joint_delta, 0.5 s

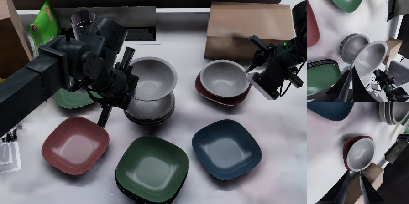R joints -4 138 129 -63 -28 -147, 544 -259 98, 29 45 -85, 45 72 53, 27. L joints -30 118 107 -48 5 -90, 448 45 146, 39 -32 -87, 78 -39 49, 4. Camera 7 0 708, 60 0 -80, -3 -100 -2

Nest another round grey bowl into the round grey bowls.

R501504502493508498499 L500508505494497499496
